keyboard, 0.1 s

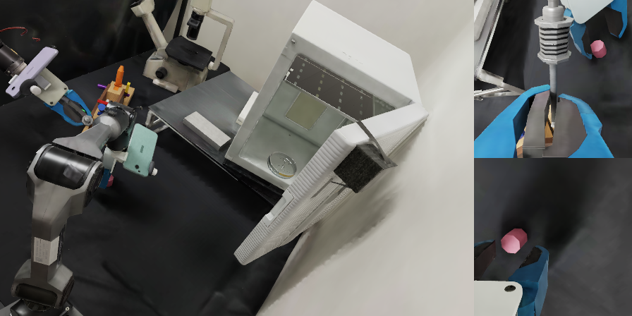R -103 826 650, -1 99 12, 3 12 -99, 50. L -200 721 755, 83 56 -3, -39 55 -73, 5. Camera 867, 26 66 71, 93 -37 0

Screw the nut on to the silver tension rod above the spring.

R> d1 f4 w1 L> x5
